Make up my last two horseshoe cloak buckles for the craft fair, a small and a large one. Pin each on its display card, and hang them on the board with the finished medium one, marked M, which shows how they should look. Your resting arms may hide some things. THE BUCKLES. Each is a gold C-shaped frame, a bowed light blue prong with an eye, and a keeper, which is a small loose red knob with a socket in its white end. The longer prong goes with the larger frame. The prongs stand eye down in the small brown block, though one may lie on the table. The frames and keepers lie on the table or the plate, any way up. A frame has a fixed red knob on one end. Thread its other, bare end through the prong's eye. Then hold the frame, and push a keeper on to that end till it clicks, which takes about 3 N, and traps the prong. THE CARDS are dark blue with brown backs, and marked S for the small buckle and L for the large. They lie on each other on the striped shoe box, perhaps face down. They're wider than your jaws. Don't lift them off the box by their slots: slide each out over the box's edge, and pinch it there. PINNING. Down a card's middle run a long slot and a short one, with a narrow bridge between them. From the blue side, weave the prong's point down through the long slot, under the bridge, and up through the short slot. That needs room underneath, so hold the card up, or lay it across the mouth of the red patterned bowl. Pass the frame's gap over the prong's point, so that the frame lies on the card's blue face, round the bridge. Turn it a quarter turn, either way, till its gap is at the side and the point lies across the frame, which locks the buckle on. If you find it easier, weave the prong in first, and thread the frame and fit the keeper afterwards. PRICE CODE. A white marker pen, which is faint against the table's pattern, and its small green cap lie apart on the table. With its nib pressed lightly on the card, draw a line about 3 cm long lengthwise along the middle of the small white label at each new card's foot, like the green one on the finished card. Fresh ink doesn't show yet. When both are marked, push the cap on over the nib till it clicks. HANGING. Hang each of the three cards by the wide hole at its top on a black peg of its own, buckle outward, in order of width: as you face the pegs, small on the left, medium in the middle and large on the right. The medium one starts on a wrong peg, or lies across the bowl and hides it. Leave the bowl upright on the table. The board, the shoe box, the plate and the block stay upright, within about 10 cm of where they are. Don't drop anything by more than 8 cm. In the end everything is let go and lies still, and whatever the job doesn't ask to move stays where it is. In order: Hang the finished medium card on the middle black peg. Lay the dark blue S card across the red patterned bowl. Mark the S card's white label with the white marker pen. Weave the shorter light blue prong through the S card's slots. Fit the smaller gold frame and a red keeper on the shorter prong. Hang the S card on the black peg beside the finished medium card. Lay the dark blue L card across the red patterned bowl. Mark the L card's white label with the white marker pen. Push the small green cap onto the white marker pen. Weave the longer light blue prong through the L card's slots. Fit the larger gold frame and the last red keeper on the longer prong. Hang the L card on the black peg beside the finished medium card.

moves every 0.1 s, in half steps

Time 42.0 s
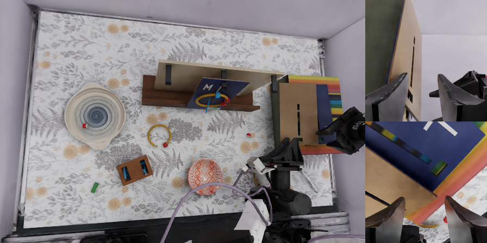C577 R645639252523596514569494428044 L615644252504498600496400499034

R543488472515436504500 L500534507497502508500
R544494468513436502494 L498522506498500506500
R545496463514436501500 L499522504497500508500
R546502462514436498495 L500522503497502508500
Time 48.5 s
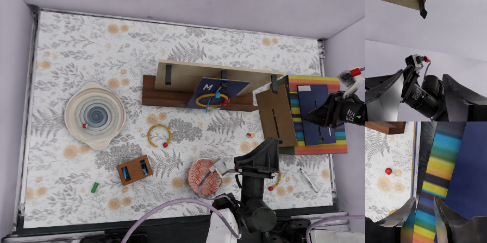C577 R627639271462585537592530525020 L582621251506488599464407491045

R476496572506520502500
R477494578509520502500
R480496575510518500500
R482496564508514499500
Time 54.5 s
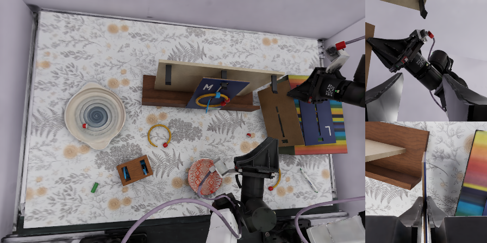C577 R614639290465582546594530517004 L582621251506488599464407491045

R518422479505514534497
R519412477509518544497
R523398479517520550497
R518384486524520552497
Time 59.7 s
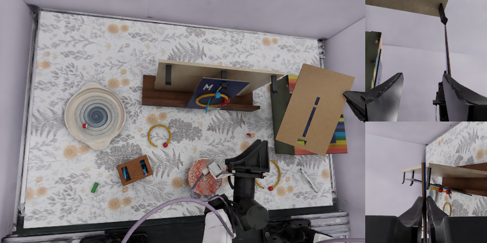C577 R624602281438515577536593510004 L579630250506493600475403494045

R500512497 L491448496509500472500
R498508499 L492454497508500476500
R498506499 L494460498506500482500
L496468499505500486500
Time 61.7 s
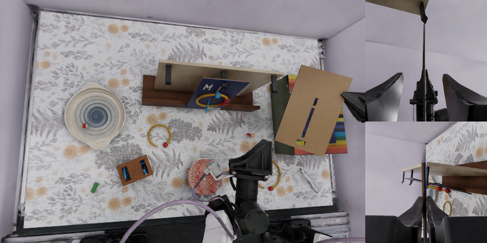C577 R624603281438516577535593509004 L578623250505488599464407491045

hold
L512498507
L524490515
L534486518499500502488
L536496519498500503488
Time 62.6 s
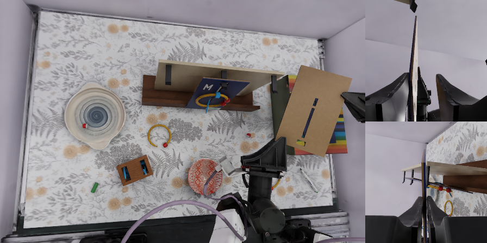C577 R624603280438516576534594508004 L585617252505488599463408490026

L520524513497502508491
L520518513
L520518513
L519518511
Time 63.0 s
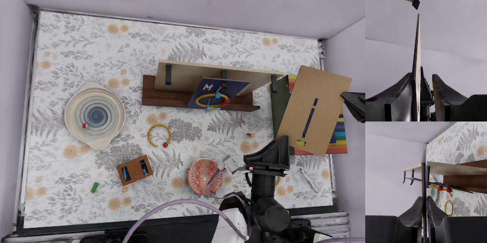C577 R624603280438516576534594508004 L587616253505488599464407491022

L514520511498502503478
L510520507498502503478
L505516506500500500487
L504510505
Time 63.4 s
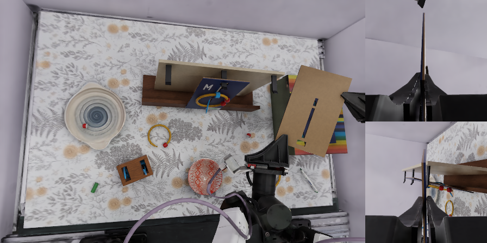C577 R624603280437516576534594508004 L588618254506489599466406492004

L504510505
L504508505
L502506504
L499504504
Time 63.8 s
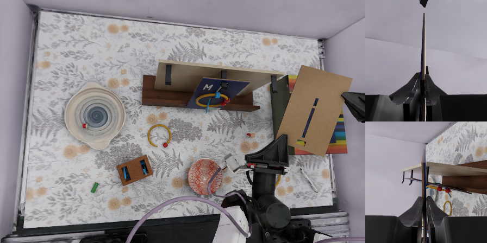C577 R625603280438516577535593509004 L589619254506489599465407492004

L498502503
hold
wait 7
R500498500500500500527
R500500500500500500527
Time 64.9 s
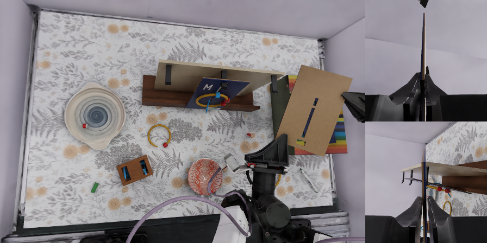C577 R625603280438516577535593509017 L588619254506489599465407491004

R500500500500500500523
L504500495
L507500490
L507500490
L507500490
R524492488 L505500494
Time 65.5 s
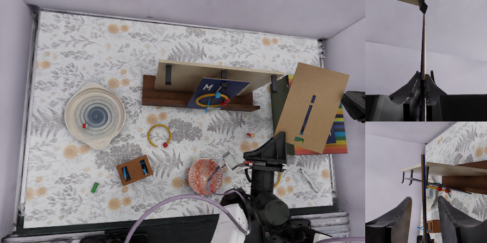C577 R625603280438516577535593509030 L588619256505489599465407491004

R545486476 L504500495
R562480464 L504500495
R572474456 L502500497
R548502446501496486500
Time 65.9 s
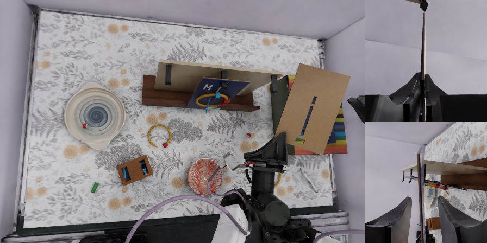C577 R633602278439516577534594507030 L588619255505489599465407491004

R518532436500490473500
R496540442501490471500
R492550437503488465500 L501496488501502516496
R494562431501488461500 L502490477503504530496
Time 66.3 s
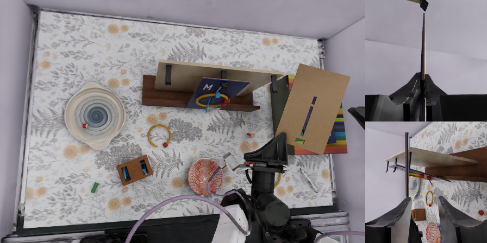C577 R635606271438524575547587511030 L588619255506489599468406491004

R496564438499490467500 L502490474503504530496
R502576434496492465500 L497484468505504536496
R507582430494492461500 L493470465507504540496
R508572439495494466500 L489460472508504533496
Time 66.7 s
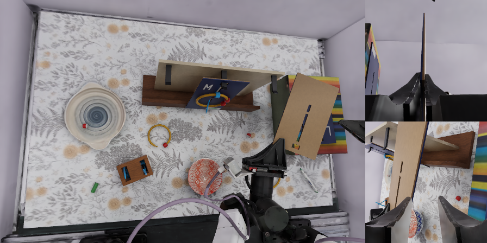C577 R635615263439533572560578515030 L589622251509490599487401491004

R510572433495492464500 L488456469509506534496
R512576427494490461500 L489460467510506537496
R509568434493492465500 L489470472508504533496
R512570427492490464500 L491474468508506536496
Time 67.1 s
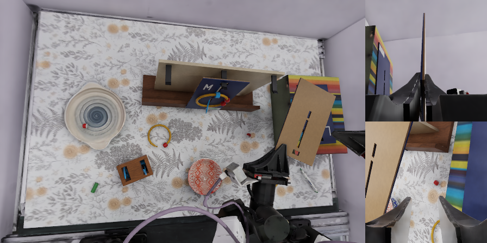C577 R636622256441542569570569518030 L589620247512489599501401489004

R513572422491488461500 L489476467510506540496
R513564432491490468500 L489478472509504534496
R514568424489486464500 L487476470510504537496
R517570420489484462500 L487474468510504540496
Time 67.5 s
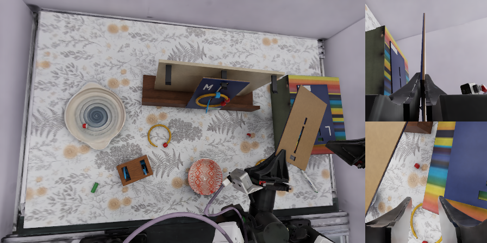C577 R638630248446553565581555523030 L588621243516489598522403486004

R514562428488486469500 L485474474509504532496
R517562420488484469500 L484472471511504536496
R522564417488480466500 L485476469511506538496
R518556426489484472500 L485484474509504534496
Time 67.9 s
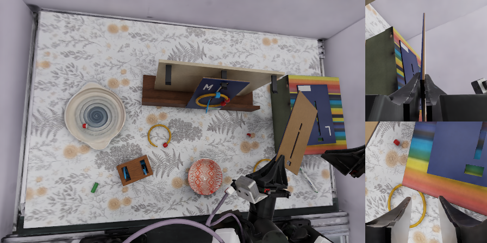C577 R642637240450563560587541528030 L587620240519489598539410482004

R520560420487482468500 L484482471510506537496
R522560417488478466500 L483482470512506541496
R518552426487482473500 L482484474509504534496
R524556421486480472500 L481482471513504537496
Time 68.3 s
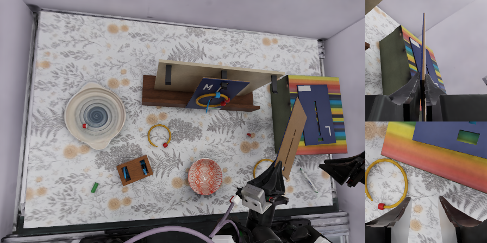C577 R646644232456571555589528535030 L586620236523489597554419478004

R529558417485476469500 L481484471513504540496
R523552425485480474500 L481486476512504534496
R527552420483478472500 L479482475512504534496
R531552418484474471500 L479482472513504537496
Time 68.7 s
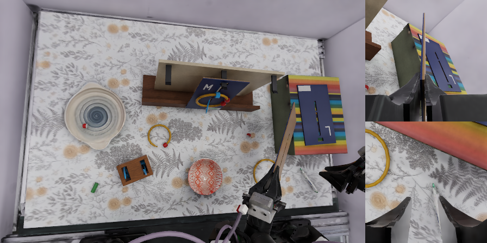C577 R651650225462579549589516543030 L585621233526489596567431474004

R526548425485478476500 L479482475512504531496
R527548423484480478500 L481484476512506531496
R524544431483480480500 L480486480512504531496
R523542432484480481500 L480488480510504530496
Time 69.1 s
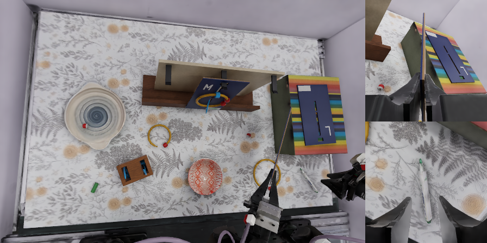C577 R657654219468584544587507550030 L583621230529489595576442470004

R519538437485482484500 L481486481511504526496
R509538447486486489500 L483486482511504523496
R502538457486490492500 L484486485509504522496
R497538463488492496500 L484484485508504516496
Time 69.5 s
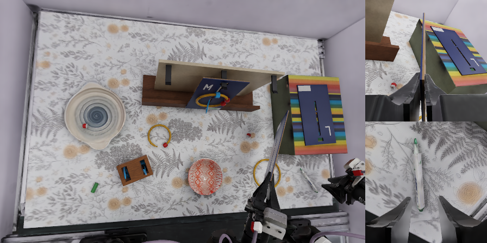C577 R661659213473588539583501556030 L582622228531490594583455468004

R497536468490494497500 L484482485508504513496
R497534470490496497500 L485482486506504512496
R496534472490496500500 L484484488506504512496
R496534472490498500500 L486484489506504512496
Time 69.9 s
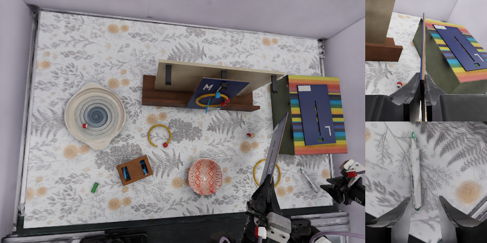C577 R662661213475589538581498559030 L581621226533490594586461466004

R494530471489498502500 L486486489506504509496
R491528471489500504500 L489486492505504506496
R487522473489500504500 L490486493
R485520474488502506500 L489486494
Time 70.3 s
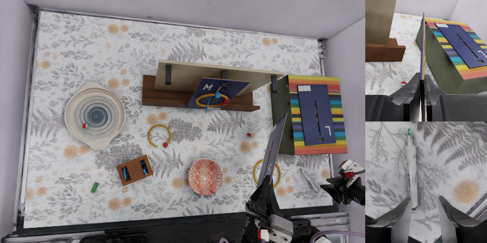C577 R664662212477590537580496560030 L581621226533490594587466465004

R483520472490502507500 L489484494
R483520472490502507500 L489484494
R485516476490502507500 L492484497
R490508483494502505500 L497486498
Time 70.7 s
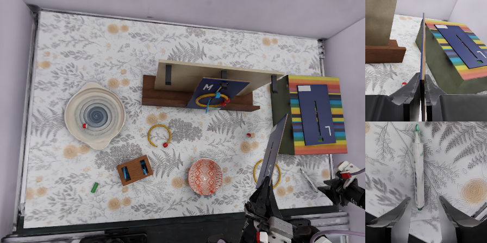C577 R662665210475591535581499559030 L580620225534489593587466464004

R493504490 L500494497
R495502494
R495502496
hold
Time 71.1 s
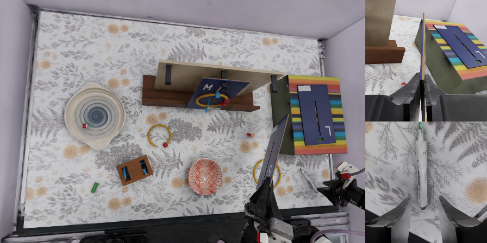C577 R662665209475591534581501559030 L580619225535489593587466463004

hold
hold
L493502492505500514496
L488504483510500530496
L482508474515502544496
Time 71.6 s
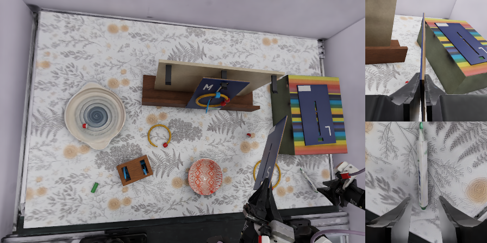C577 R662665209475591534581501559030 L579620223536489592588473462004

L479506472517502550496
L477506473518502553496
L475510477520502554496
L475516477522502558496
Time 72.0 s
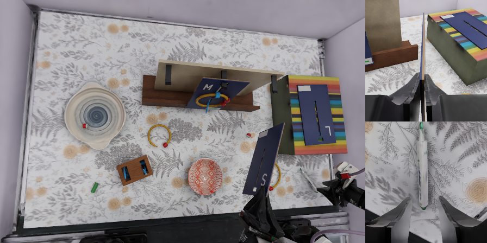C577 R662665209475591534581501559030 L576620218541489590591496458004

L475522477522502561496
L478524476522502561496
L478522476522502561496
L477524478522504561496
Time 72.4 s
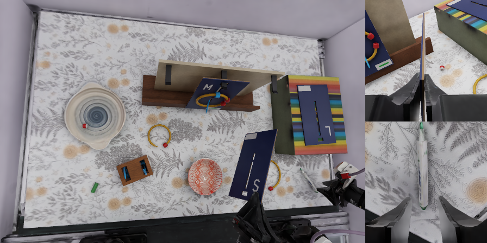C577 R662665209475591534581501559030 L573622214546491588587524457004

L477526478522504561496
L475530479522504561496
L477532478522504561496
L477536478522504561496
